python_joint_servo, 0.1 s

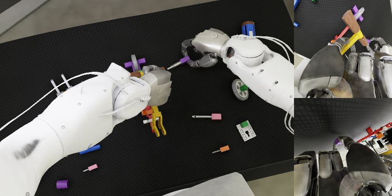R joints 64 -37 11 55 -101 2 16, 572 -161 42, 1 44 -90, -99 -14 -8, 12, tips -39 -86 193, -38 -106 193, -20 -77 100, 0 -78 94, 18 -84 82. L joints 119 -18 -47 92 -129 -13 12, 475 1 158, 52 7 -85, 3 -100 -6, 11, tips -40 86 190, -40 106 191, -22 77 101, -3 78 96, 16 84 85. Camera 239 62 940, 25 -6 -97, -24 -97 0
right.servo_j([1.109, -0.652, 0.192, 0.965, -1.765, 0.041, 0.272])
right.gripper.move(0.012)
right.move_thumb(-0.039, -0.086, 0.193)
right.move_index(-0.038, -0.106, 0.193)
right.move_middle(-0.020, -0.077, 0.100)
right.move_ring(0.000, -0.078, 0.094)
right.move_little(0.018, -0.084, 0.082)
left.servo_j([2.069, -0.309, -0.815, 1.611, -2.251, -0.221, 0.204])
left.gripper.move(0.011)
left.move_thumb(-0.040, 0.086, 0.190)
left.move_index(-0.040, 0.106, 0.191)
left.move_middle(-0.022, 0.077, 0.101)
left.move_ring(-0.003, 0.078, 0.096)
left.move_little(0.016, 0.084, 0.085)

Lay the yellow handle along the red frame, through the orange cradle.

right.gripper.move(0.000)
left.servo_j([1.978, -0.276, -0.839, 1.555, -2.299, -0.239, 0.144])
left.gripper.move(0.000)
